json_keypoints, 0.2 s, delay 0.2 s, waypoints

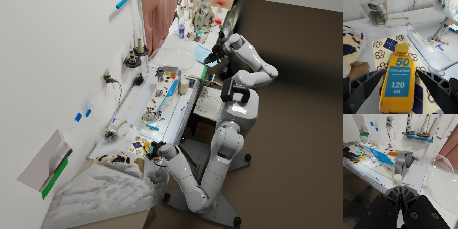R 254 -514 265, 71 39 -58, 49 -87 2, 0. L 418 177 17, 62 -25 -74, -38 -92 -1, 79. Camera 98 695 1250, 19 -55 -81, -94 -33 0
{"right": {"points": [168.0, -560.9, 335.2, 248.7, -505.6, 265.0, 258.5, -523.0, 265.4]}, "left": {"points": [343.5, 207.4, 106.7, 398.9, 131.6, 17.1, 436.7, 222.9, 17.8]}}

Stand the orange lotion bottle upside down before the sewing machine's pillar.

{"right": {"points": [168.2, -560.9, 335.0, 249.0, -505.3, 265.2, 258.8, -522.7, 265.5]}, "left": {"points": [346.4, 206.5, 99.8, 402.7, 132.6, 10.4, 438.8, 219.7, 10.8]}}
